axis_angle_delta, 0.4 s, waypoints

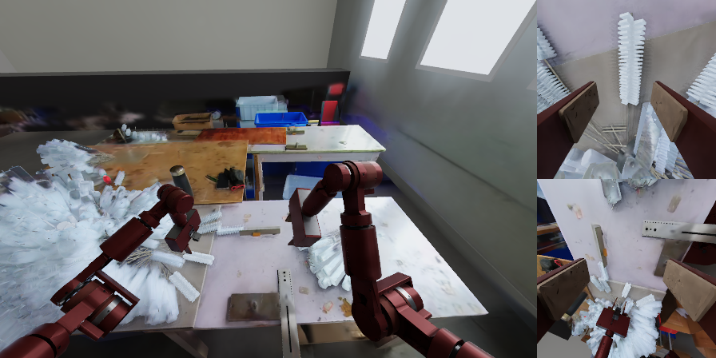R 479 -67 265, 24 23 -94, -96 -5 -26, 70. L 540 316 91, -1 -1 -100, -98 19 0, 49. Base. Camera 124 1 749, 79 1 -61, 0 -100 -1

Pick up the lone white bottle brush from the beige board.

right position: 0.0 0.0 0.1; rotation: 0.71 -0.62 -0.33 0.2; gripper: 6.9
left position: -0.5 0.6 -2.6; rotation: 0.67 -0.34 0.66 0.8; gripper: 4.8
base: 0.0 0.0 0.0
